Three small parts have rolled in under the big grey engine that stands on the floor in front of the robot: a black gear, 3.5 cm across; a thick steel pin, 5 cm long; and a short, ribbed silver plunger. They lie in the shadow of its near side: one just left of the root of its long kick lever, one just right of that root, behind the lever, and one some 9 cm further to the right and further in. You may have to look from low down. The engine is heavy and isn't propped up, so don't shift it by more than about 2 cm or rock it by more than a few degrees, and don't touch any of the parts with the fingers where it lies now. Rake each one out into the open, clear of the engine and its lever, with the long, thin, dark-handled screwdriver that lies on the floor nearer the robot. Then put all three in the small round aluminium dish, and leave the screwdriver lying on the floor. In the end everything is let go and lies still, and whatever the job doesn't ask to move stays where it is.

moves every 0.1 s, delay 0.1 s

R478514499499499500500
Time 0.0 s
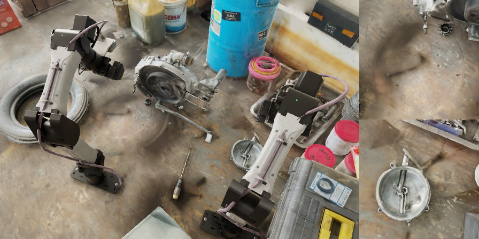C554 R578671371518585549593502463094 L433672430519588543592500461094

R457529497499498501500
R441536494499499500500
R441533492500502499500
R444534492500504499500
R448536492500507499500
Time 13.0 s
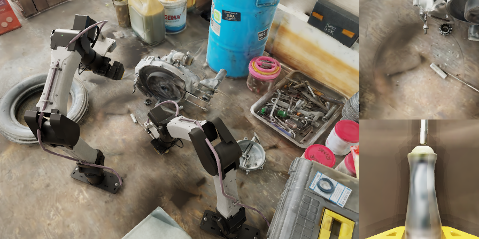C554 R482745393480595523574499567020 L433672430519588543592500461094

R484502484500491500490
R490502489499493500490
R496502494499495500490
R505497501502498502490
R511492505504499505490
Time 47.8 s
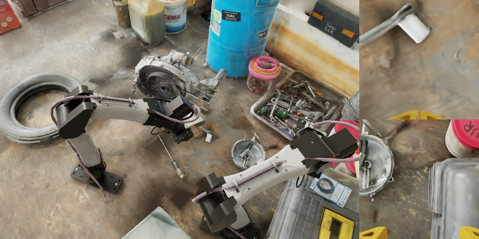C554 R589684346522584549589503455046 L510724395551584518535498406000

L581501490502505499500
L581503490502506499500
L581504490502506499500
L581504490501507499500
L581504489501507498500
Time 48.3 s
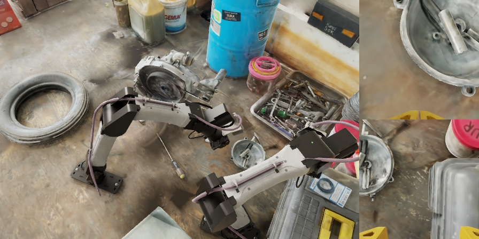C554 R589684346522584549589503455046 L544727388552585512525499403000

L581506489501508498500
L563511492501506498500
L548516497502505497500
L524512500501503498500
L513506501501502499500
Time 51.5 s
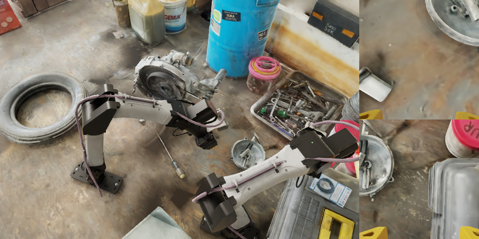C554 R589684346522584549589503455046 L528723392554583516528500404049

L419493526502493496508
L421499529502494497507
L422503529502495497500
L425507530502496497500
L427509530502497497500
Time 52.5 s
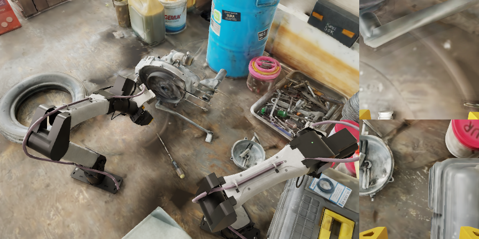C554 R589684346522584549589503455046 L466724423552579534554500416062

L436516523501503497500
L444515523502503496500
L451509528505504496500
L475511522506505496500
L494516515506506497500
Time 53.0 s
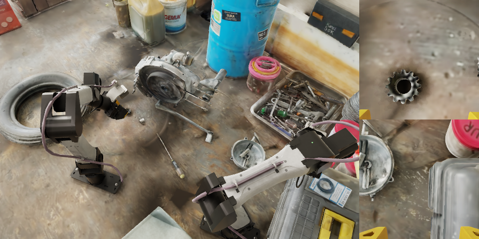C554 R589684346522584549589503455046 L435733437550578537561498421062

L505511504504505497500
L505506497501503497500
L504502493
L504502493
L503502493
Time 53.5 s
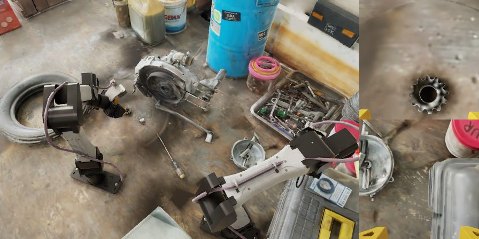C554 R589684346522584549589503455046 L434736442553576538558501419062

L503502493
L503503492
L502502494
L501499497
L500497500
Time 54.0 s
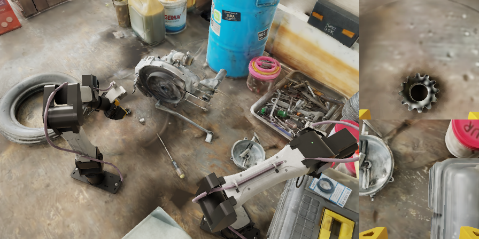C554 R589684346522584549589503455046 L435737440554575537557498418062

L500498500
L500498500
L500498500
L499498501
L499498501
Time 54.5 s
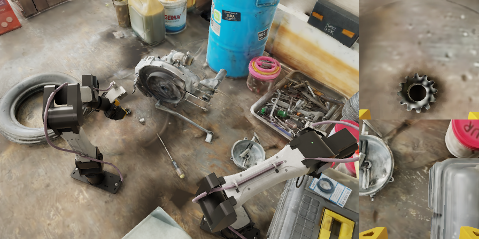C554 R589684346522584549589503455046 L435737440555575537557499418062

hold
hold
L504510504
L509521508
L509528505497499500500
L509534498492498500500
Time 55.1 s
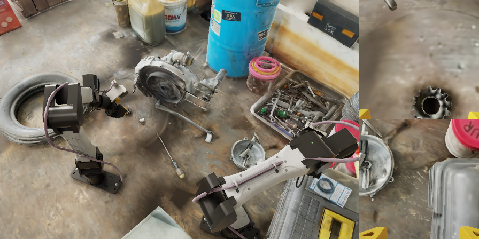C554 R589684346522584549589503455046 L436737443555573542556505417062

L504529497493497501500
L502525498494497501500
L500520497494497501500
L500516496494498501500
L500511496495498501500
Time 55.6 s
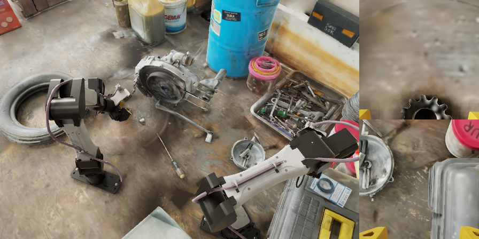C554 R589684346522584549589503455046 L438744444555573540556503417062

L500509497495498501500
L500509497495498501460
L499509498495498501460
L499509498496498501460
L498509498496498501478
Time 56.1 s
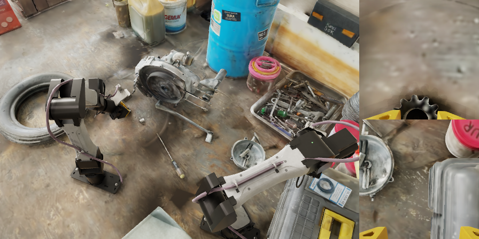C554 R589684346522584549589503455046 L439744444555573540556502417014

L498509498496498501500
L498509498496498501500
L498509498496498501500
L498508498496499501500
L498508498496499502500
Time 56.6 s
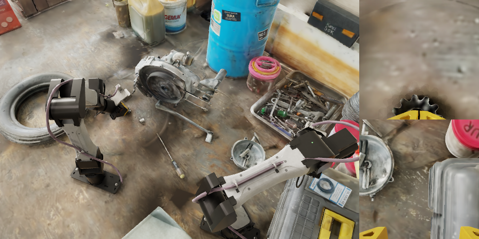C554 R589684346522584549589503455046 L439744444555573540557501418000

L498508498497499502500
L498508498497499502500
L498508497497499502500
L498508497497499502500
L498508497497499502500
L498508497497499502500
L498508497497499502500
L498508497497499502500
L498508497497499502500
L498508497497499502500
L498508497497499502500
L498507497497500502500
L498507497497500502500
L499507497498500502500
L498507498
L498507497497500502500
L499503498497500502540
L500498500498500502540
L498498501499499503540
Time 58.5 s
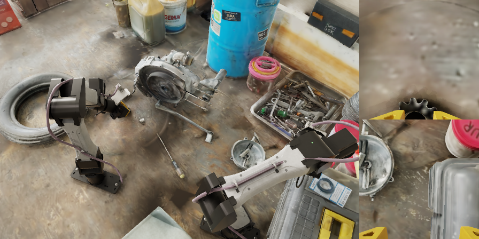C554 R589684346522584549589503455046 L439744444556573539557500418018

L495499503500498503523
L493499504498498507514
L494496504496499508500
L497494509500500506500
L498494512504500503500
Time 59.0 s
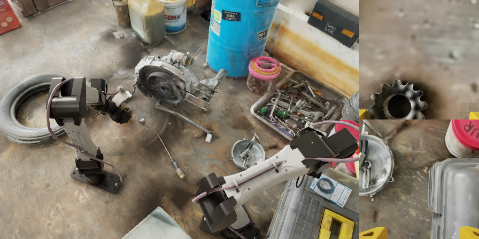C554 R589684346522584549589503455046 L438747441551580532558496419063

L499496511504500501500
L500498510504500500500
L500498508503500500500
L500498506
L500497504
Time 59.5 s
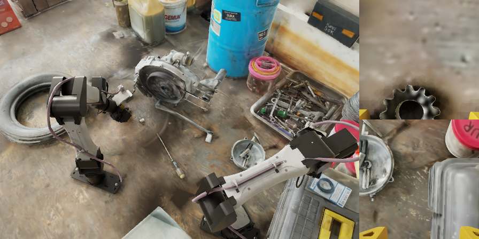C554 R589684346522584549589503455046 L438747443549580534558498419063

L500497504
L500497504
L500497504
L500497504
L500498504
L500498504
L500498503
L500498502
L500498502
L500498502
L500498502
L500498501
L500498501
L500498501
L500498501
L500498501
L500498501
L500498502501500500460
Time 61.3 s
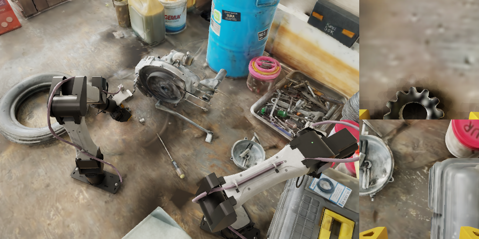C554 R589684346522584549589503455046 L438747443549580534558499419063

L499498503501500500460
L499498502501500500460
L500499501500500500466
L500499501500501500466
L500499501500500500466
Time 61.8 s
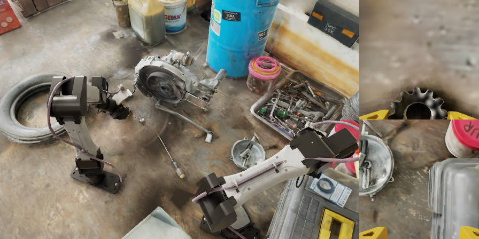C554 R589684346522584549589503455046 L438746444549580535558499419035

hold
hold
hold
L499481496
L498462493
L509450490503502500490
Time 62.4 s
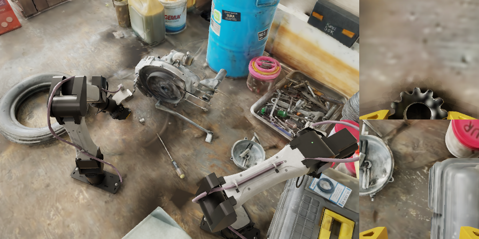C554 R589684346522584549589503455046 L438746443549581532558497419035

L519445491508504500490
L540461477506506500490
L557475464503506500490
L565486454500505501490
L563494449497503501490
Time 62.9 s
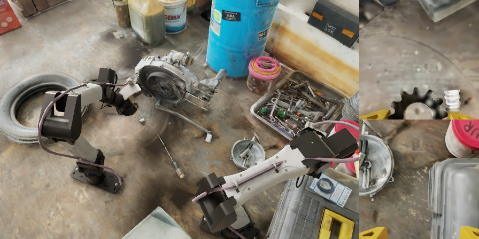C554 R589684346522584549589503455046 L454728433552580530549501413035

L560496452497501502490
L558496454497500502490
L558496455497499502490
L558493458499498502490
L563490466500497501490
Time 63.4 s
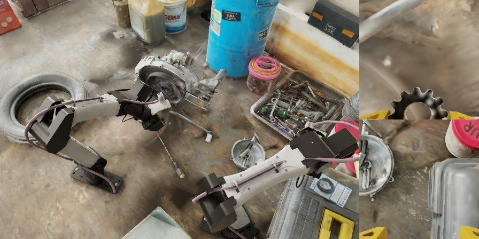C554 R589684346522584549589503455046 L483726410554582519534499406035

L566489471501497500490
L568494476501497501490
L570496478501498500490
L574499484501499500490
L576501486502500500490
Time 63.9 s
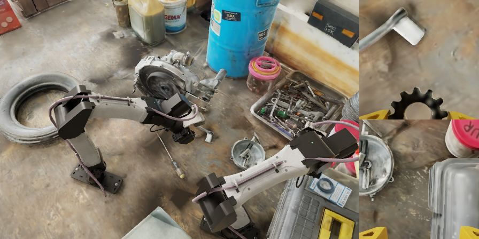C554 R589684346522584549589503455046 L514724395554583513526498403035

L578503489502500500490
L577506489501501500490
L577507489501502501490
L578508489501503501490
L578508488501503500490
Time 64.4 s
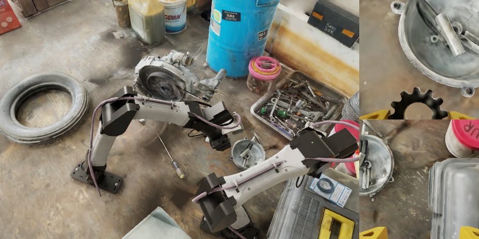C554 R589684346522584549589503455046 L548727388553584510520498402035

L578508488502504499490
L560513493
L544518498
L520514501
L508508503
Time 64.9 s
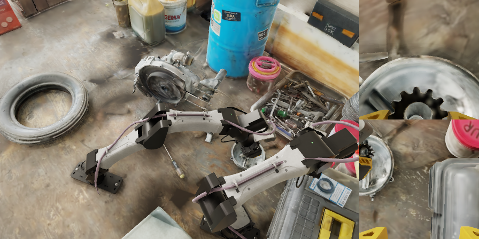C554 R589684346522584549589503455046 L575732384554584506515498401035

L502501502
L502498502
L501501502
L499505501
L499505501
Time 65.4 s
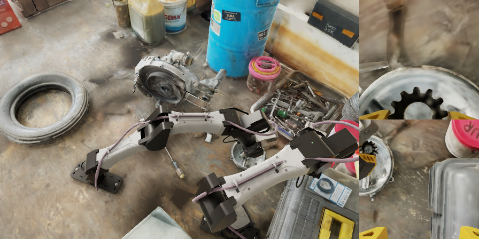C554 R589684346522584549589503455046 L576732385555583507515499401035

L500504500
L500503499
hold
hold
hold
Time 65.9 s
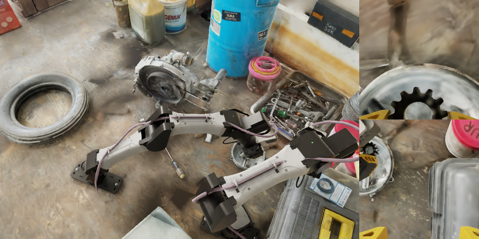C554 R589684346522584549589503455046 L576734385554584509516500401035

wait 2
L501507499
L501516497
L500521497
L495528497499500503490
L494522498499500504490
L496515499
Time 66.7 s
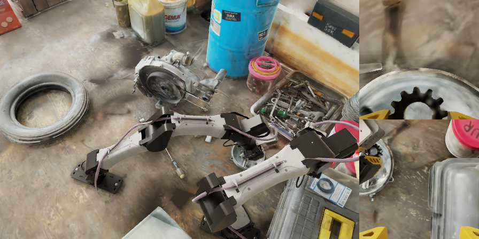C554 R589684346522584549589503455046 L577736384555583509516500401035

L496513499499500502514
L496511499499500502512
L496510499499500502510
L496510499
L496510499
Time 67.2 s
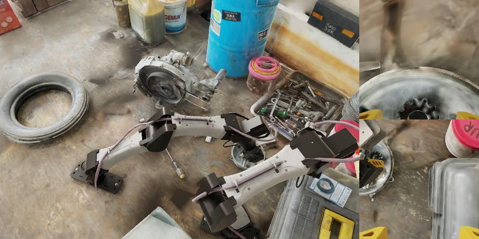C554 R589684346522584549589503455046 L577738384555583509516500401047

L497507499
L497483499
L498457499
L491441502
L489432505501499493500
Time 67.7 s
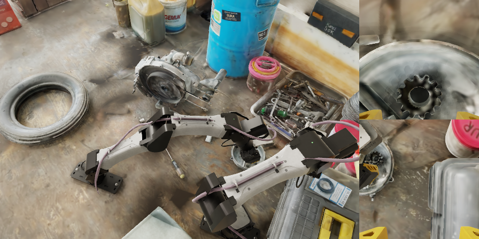C554 R589684346522584549589503455046 L573737384549587508516500401047

L458447510501497495500
L434453514501496495500
L421457519501495494500
L419463524501493495500
L419470523501494496500
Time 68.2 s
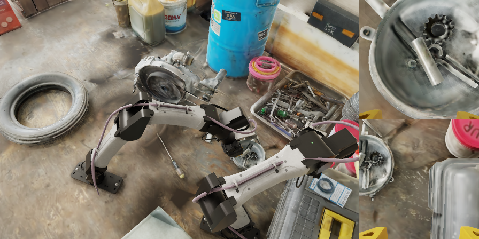C554 R589684346522584549589503455046 L551727386549586510520500402047

L419476520501494496500
L420479521501495496500
L422480522501496496500
L425483525501496495500
L426487526501496495500
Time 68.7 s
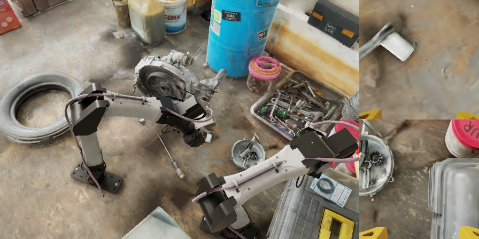C554 R589684346522584549589503455046 L515724395547587515532500405047

L428493529502496496500
L429497531502497497500
L430502533502498497500
L431504533501499497500
L432506532501500498500
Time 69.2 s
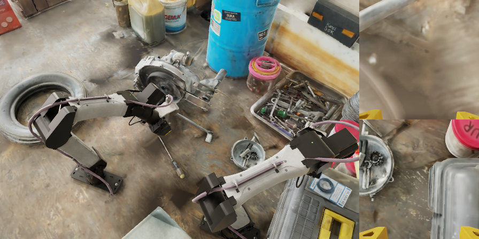C554 R589684346522584549589503455046 L485726408545587522544499410047

L433506531502501498500
L439507528503502498500
L444507526503503497500
L470514518503506497500
L492522510502508498500
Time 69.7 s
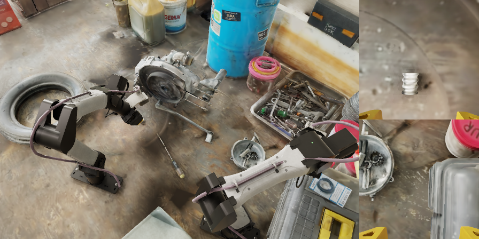C554 R589684346522584549589503455046 L454731425541587527556499417047

L505515502501508497500
L505505498500505498500
L504497499501504497500
L504496500502503497500
L504496500502503497500
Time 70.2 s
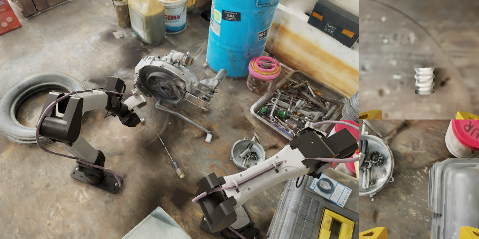C554 R589684346522584549589503455046 L451738427542587525553499415047

L503496499501503498500
L503496499
L502496500
L501497501
L500497501
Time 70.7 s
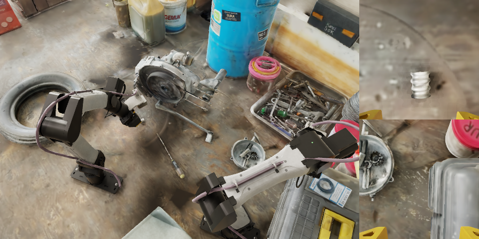C554 R589684346522584549589503455046 L453738427545586525550499414047

L500497501
L499497501
L499497502
L500497502
L500497503
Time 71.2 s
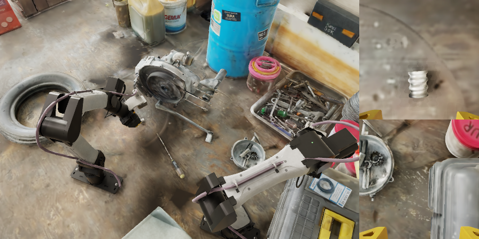C554 R589684346522584549589503455046 L453738426545586524550499413047

L500497503
L500497502
L500497502
L500498502
L500499502
L500499502
L505509505
L511518508
L512525506
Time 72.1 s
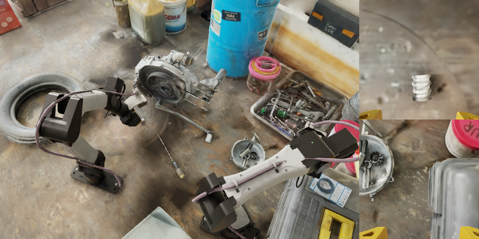C554 R589684346522584549589503455046 L453737427545585526550500413047

L509529499496499501500
L504527495496498502500
L502528492495498502500
L499525488494499503500
L498522487494499503500
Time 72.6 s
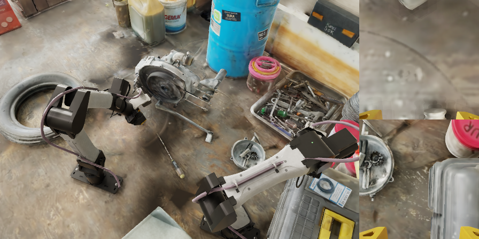C554 R589684346522584549589503455046 L457741433547583530550502414047

L498518488495499503500
L498517488495500503500
L498517488495500503500
L498517488495500503500
L498513491496500502500
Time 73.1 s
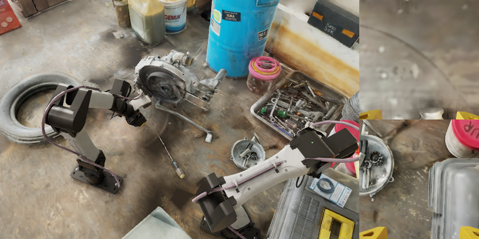C554 R589684346522584549589503455046 L457743432546584528551501414047

L498507495
L499503499
hold
hold
hold
